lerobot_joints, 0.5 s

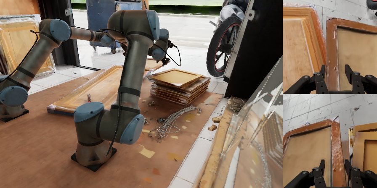R joints -77 -125 -80 -27 99 22, 840 -238 205, 57 28 -77, 0 -94 -34, 50. L joints -100 -135 -58 -51 77 -16, 843 -6 201, 41 -32 -86, -2 -94 34, 50. Camera -442 -845 575, 78 47 -41, 52 -85 0
{"right_j1.pos": -77.0, "right_j2.pos": -125.4, "right_j3.pos": -80.0, "right_j4.pos": -26.9, "right_j5.pos": 99.5, "right_j6.pos": 21.9, "right_grip.pos": 57, "left_j1.pos": -100.0, "left_j2.pos": -135.2, "left_j3.pos": -57.6, "left_j4.pos": -50.7, "left_j5.pos": 76.6, "left_j6.pos": -16.4, "left_grip.pos": 57}

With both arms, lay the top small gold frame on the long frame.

{"right_j1.pos": -75.0, "right_j2.pos": -127.6, "right_j3.pos": -76.3, "right_j4.pos": -28.3, "right_j5.pos": 100.2, "right_j6.pos": 21.6, "right_grip.pos": 57, "left_j1.pos": -98.1, "left_j2.pos": -133.9, "left_j3.pos": -59.9, "left_j4.pos": -49.4, "left_j5.pos": 76.1, "left_j6.pos": -16.3, "left_grip.pos": 57}
